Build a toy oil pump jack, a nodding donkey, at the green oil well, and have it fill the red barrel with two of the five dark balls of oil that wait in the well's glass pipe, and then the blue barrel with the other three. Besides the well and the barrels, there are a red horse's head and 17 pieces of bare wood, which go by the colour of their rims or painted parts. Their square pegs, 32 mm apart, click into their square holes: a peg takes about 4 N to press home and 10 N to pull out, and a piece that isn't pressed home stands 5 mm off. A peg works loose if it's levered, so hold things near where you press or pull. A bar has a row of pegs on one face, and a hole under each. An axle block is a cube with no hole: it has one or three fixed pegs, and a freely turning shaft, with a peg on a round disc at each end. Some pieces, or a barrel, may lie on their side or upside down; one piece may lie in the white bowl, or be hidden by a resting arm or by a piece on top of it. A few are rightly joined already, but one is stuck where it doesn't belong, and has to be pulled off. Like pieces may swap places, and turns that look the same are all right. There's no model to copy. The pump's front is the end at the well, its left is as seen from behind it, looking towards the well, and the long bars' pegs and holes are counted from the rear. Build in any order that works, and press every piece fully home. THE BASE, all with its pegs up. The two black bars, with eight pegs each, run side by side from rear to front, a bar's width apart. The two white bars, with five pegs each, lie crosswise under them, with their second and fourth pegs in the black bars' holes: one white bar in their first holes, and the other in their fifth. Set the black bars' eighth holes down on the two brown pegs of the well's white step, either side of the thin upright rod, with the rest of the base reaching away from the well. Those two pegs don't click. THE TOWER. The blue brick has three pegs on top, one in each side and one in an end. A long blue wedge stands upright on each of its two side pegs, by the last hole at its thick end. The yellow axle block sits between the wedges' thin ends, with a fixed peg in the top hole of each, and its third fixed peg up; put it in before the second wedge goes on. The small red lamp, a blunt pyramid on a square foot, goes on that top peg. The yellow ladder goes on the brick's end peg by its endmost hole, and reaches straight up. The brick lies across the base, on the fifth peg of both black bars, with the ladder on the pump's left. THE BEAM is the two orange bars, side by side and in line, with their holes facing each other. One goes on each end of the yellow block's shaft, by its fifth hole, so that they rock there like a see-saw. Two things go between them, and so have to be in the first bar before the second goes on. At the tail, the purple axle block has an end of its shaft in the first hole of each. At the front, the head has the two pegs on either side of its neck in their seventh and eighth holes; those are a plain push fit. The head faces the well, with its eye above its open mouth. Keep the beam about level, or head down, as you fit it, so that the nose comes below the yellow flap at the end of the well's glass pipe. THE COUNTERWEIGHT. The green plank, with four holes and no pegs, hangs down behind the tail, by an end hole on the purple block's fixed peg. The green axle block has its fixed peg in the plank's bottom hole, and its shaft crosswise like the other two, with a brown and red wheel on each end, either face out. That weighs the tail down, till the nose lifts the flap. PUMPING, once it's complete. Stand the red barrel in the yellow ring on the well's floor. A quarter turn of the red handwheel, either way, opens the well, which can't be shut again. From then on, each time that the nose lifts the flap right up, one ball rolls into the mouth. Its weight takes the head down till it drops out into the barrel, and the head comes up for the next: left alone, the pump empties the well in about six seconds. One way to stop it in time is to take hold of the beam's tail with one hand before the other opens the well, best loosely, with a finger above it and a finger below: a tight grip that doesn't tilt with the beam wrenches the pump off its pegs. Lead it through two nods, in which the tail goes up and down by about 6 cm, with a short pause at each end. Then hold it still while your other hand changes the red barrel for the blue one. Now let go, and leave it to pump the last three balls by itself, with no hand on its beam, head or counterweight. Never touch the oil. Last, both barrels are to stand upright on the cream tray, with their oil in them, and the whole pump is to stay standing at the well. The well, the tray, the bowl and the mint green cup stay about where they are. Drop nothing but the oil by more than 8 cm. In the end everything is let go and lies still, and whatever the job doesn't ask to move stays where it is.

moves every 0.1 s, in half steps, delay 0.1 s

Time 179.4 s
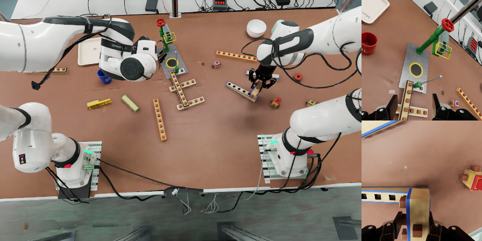C567 R598733394492597476582492443043e625585327 L471689404511572568573448544057e371586312

R504522494 L388526489490484501500
R504522494 L409522481490488501500
R502520494 L409522479490488501500
R502514496 L407524479488488501500
